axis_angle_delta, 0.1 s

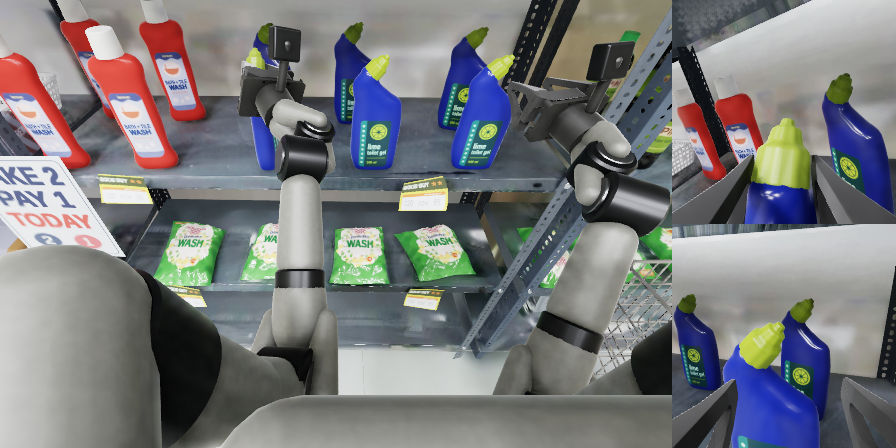R 599 -258 193, 95 26 14, 27 -96 0, 65. L 658 197 196, 88 43 19, 46 -85 -27, 36. Base. Camera 66 60 419, 70 0 -71, 0 -100 0

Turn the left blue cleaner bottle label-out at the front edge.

right rotation: -0.53 0.43 -0.73 0.1; gripper: 6.6
left position: 0.1 -0.2 1.0; rotation: 0.10 -0.02 -0.99 6.4; gripper: 0.0
base: 0.0 0.0 0.0
